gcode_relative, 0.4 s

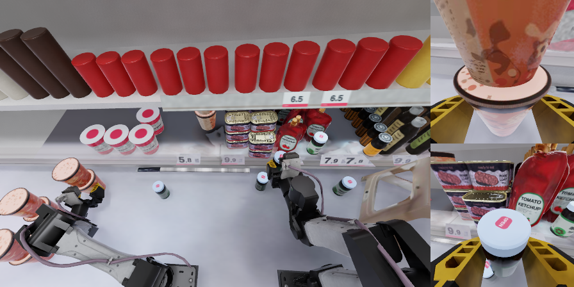R 361 -153 88, 96 13 -24, 14 -99 1, 44. L 308 648 -45, 99 14 -7, 14 -99 4, 80. Camera 26 9 700, 56 10 -82, 5 -100 -8

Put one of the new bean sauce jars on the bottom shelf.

T1 G91 G1 X12.1 Y-118.4 Z12.1 A0.3 B0.4 C-7.4 S37.7
T2 G91 G1 X-0.2 Y1.5 Z1.6 A0.2 B0.2 C0.0 S74.4
